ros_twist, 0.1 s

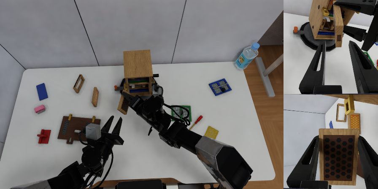R 383 31 194, 71 62 -34, -8 -41 -91, 54. L 290 78 200, 92 -36 -15, -28 -88 37, 35. Camera 72 -12 879, 42 -1 -91, -5 -100 -1

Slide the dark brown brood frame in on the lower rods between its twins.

right_twist: {linear: {x: 0.010, y: 0.006, z: 0.013}, angular: {x: 0.08, y: 0.07, z: -0.15}}
right_gripper: {position: 0.013}
left_twist: {linear: {x: 0.022, y: -0.012, z: 0.001}, angular: {x: 0.00, y: 0.00, z: 0.00}}
left_gripper: {position: 0.036}
